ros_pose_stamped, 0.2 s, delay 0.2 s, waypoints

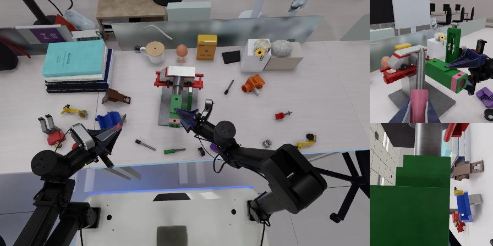R 334 -25 167, 58 82 0, 1 0 -100, 43. L 248 162 248, 65 -76 0, -76 -65 0, 15. Camera 32 -29 793, 39 -3 -92, -4 -100 1
right_pose: {position: {x: 0.3340, y: -0.0254, z: 0.1675}, orientation: {x: -0.675, y: 0.212, z: -0.216, w: 0.673}}
right_gripper: {position: 0.0431}
left_pose: {position: {x: 0.2478, y: 0.1623, z: 0.2478}, orientation: {x: 0.640, y: -0.296, z: 0.645, w: 0.295}}
left_gripper: {position: 0.0145}

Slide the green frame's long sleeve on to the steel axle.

right_pose: {position: {x: 0.3469, y: -0.0261, z: 0.1675}, orientation: {x: -0.676, y: 0.217, z: -0.211, w: 0.672}}
right_gripper: {position: 0.0000}
left_pose: {position: {x: 0.2477, y: 0.1625, z: 0.2486}, orientation: {x: 0.638, y: -0.297, z: 0.646, w: 0.294}}
left_gripper: {position: 0.0000}
